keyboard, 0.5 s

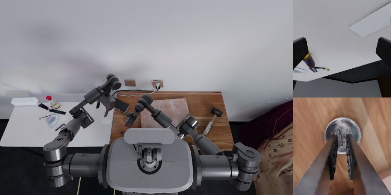R -145 1219 521, -28 95 13, 44 1 90, 11. L -364 1173 582, -36 87 -35, 70 0 -72, 93. Camera 1251, -2 86 51, 100 2 0

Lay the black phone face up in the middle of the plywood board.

R> d32 r39 w6 k1 l1 z3 L> d38 r2 w24 i7 e19 l10
